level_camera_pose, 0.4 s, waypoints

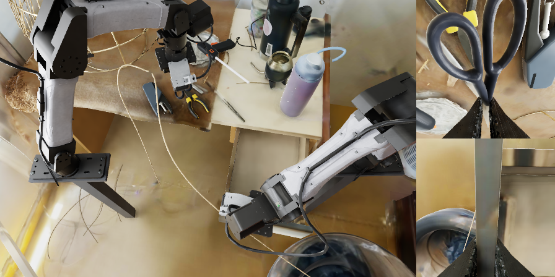R 100 781 143, -14 99 3, 20 0 98, 17. L -111 676 556, -12 98 13, -94 -7 -32, 10. Camera 748, -2 90 44, 100 2 0
R525695286486599503520500598017 L472669389488598513406493468010

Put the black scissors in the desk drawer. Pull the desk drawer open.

R524695282487599502520500598008 L472669389488598513406493468000
